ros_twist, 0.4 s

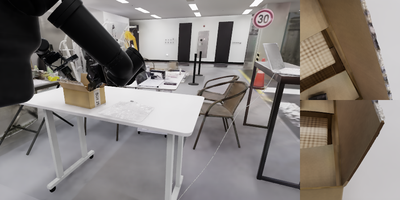R 456 112 103, 29 68 -68, -1 -71 -71, 0. L 459 231 115, 21 -59 -78, -49 -75 43, 0. Camera -293 -635 355, 86 41 -31, 43 -90 0

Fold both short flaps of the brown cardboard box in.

right_twist: {linear: {x: -0.011, y: 0.012, z: 0.048}, angular: {x: 0.00, y: -0.07, z: -0.05}}
right_gripper: {position: 0.000}
left_twist: {linear: {x: 0.010, y: -0.001, z: 0.048}, angular: {x: 0.04, y: 0.04, z: 0.13}}
left_gripper: {position: 0.000}
